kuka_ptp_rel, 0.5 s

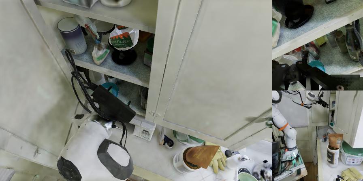R joints 15 -28 -3 -122 -54 140 -89, 583 31 666, 82 -34 -47, -55 -72 -42, 84. Camera 245 9 1252, 51 -6 -85, -11 -99 1

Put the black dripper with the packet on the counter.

PTP_REL {A1 -0.73, A2 8.99, A3 -3.22, A4 8.58, A5 -7.50, A6 8.29, A7 -13.53}
